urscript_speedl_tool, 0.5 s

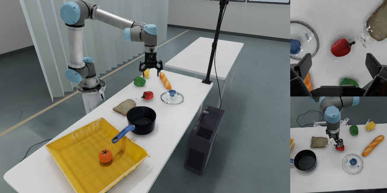R 36 551 1094, 1 100 1, -99 1 -12, 89. Camera 763, 0 54 84, 100 0 0

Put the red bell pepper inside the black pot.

speedl(in_tool([-0.067, 0.017, 0.126, -0.02, 0.01, 1.26]), a=5)
rq_move(0)
